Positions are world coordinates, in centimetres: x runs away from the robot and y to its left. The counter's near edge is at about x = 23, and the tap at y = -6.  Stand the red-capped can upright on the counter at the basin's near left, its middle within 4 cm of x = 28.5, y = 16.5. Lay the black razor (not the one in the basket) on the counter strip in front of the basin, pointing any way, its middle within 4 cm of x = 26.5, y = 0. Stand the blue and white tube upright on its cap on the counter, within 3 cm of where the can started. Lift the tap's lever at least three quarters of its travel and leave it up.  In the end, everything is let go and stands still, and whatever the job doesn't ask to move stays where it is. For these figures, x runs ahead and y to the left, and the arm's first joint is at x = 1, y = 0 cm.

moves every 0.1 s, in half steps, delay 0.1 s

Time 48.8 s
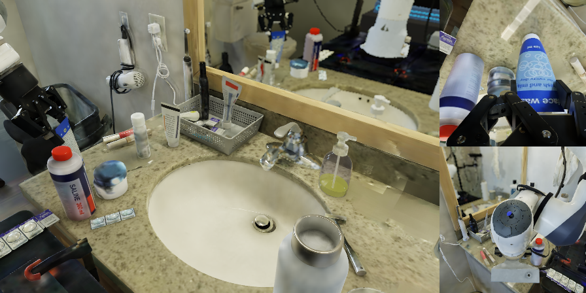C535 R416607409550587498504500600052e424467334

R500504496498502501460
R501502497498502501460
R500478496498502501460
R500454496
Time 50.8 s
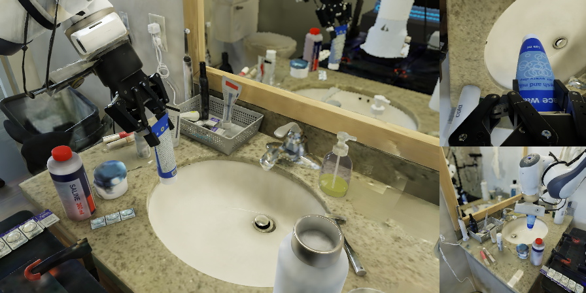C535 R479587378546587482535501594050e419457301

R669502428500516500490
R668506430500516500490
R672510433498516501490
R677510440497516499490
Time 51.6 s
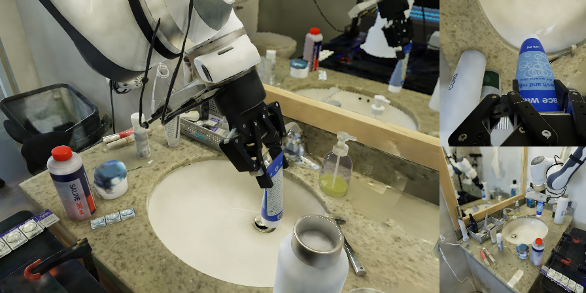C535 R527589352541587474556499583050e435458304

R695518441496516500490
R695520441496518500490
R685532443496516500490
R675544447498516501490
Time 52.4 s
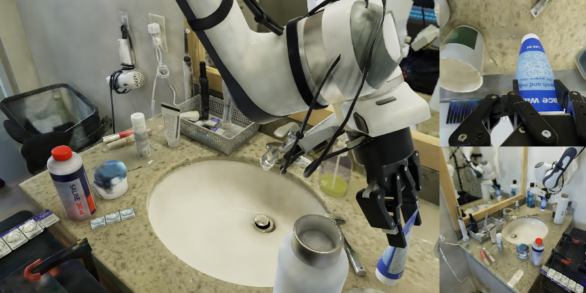C535 R570598332535588467570499571050e463469312

R541548504495496498490
R535528504495496498490
R530512504496496495490
R526504504496498495490
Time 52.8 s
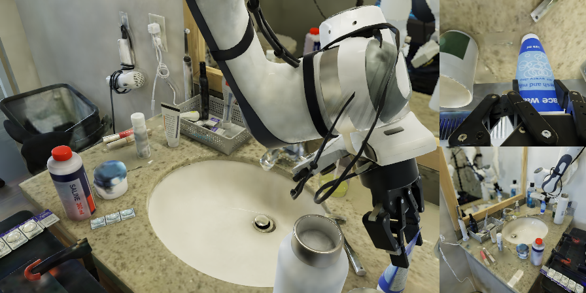C535 R572607332534588467570501572050e470474314

R522502501496498495490
R521502502
R521502502
R521502502
R519502503
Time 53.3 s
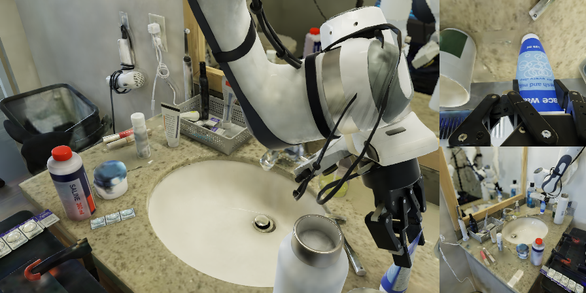C535 R574607332535588466569500572050e470475315

R512502503
R508502503
hold
hold
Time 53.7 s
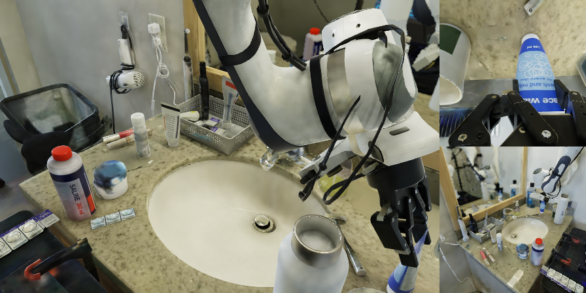C535 R576607332536587466569500573050e471476315

R497502497
R495502498
R495502498
R495502498
R495502498
R495502498
R495502498
R495502498
R495502498
R495502498
R495502498
R495502498
R495502498
R495502498501500502527
R495502498501500502527
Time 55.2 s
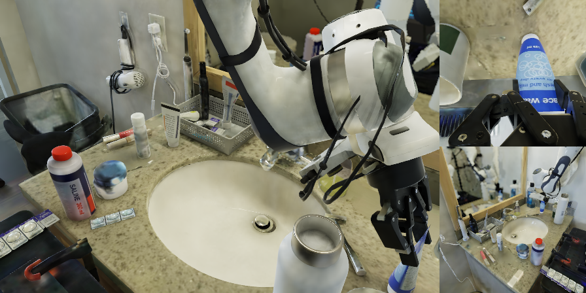C535 R576607332536587466569500573050e471476316

R495502498501500502527
R500500500500500500520
R498472510502500499511
R491450519
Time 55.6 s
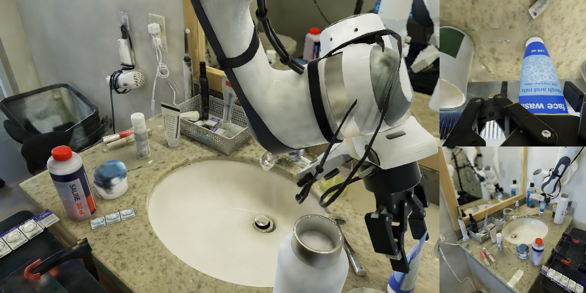C535 R575608332535587465569501572076e471476316

R476424535
R462402547503502501500
R447422563517522510481
R438450573531540517481
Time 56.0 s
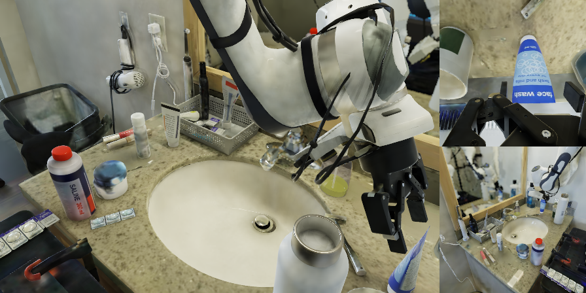C535 R573601336535587465571500571076e468473315

R443498569543552523469
R458532562546558526480
R476560545548560525488
R494578536550564524500
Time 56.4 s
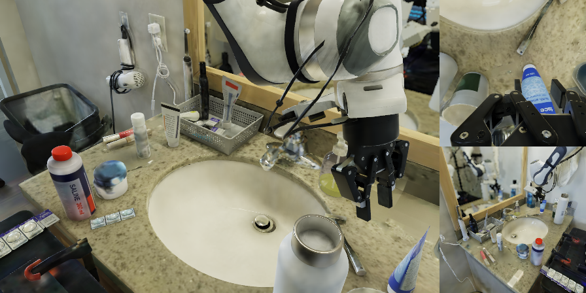C535 R562600347517596476587497549044e465471315

R509580526545558522500
R520576522542552516500
R526548519528534509500
R528524518519518503500
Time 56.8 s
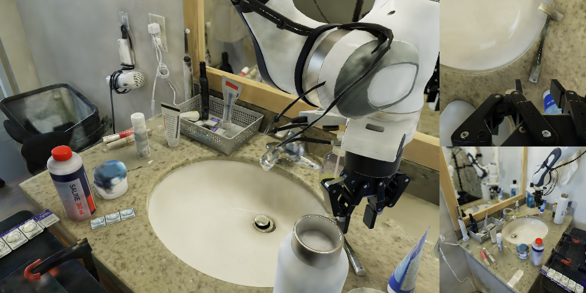C535 R558612348500600493598501521043e471475313

R526502519513508499500
R524492520509504496500
R525490517507502497500
R524490514507502495500
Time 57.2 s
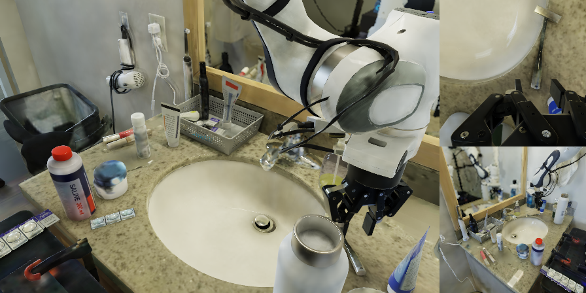C535 R559614349498600497599503515043e474477313

R519494509505502498500
R513498505
R507502501
R504504500
